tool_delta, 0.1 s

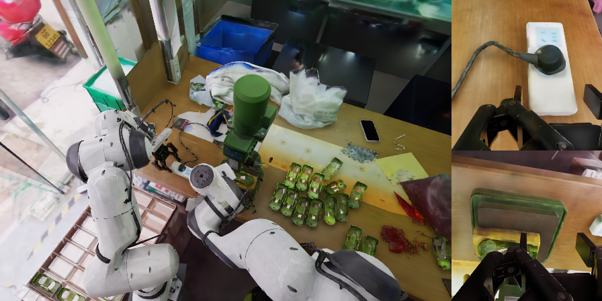R -28 946 427, 8 95 31, -97 0 26, 60. L -240 1112 628, 62 70 -36, -46 -5 -89, 72. Camera 1138, 1 84 54, 100 -1 0

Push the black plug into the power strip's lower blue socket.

R499527522501500502499 L499500500500517500499
